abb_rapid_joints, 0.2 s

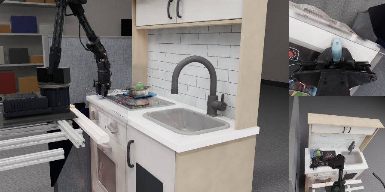R joints 37 15 34 2 40 12, 218 171 18, -1 0 -100, -40 92 0, 18. Camera -167 -911 241, 46 86 -20, 88 -47 0
MoveAbsJ [37.1,15.4,34.1,1.7,40.1,12.3], vmax, fine, tool0;
g_MoveTo 18.3;

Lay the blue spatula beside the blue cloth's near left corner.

MoveAbsJ [37.1,15.3,34.3,2.0,39.0,12.2], vmax, fine, tool0;
g_MoveTo 0.0;
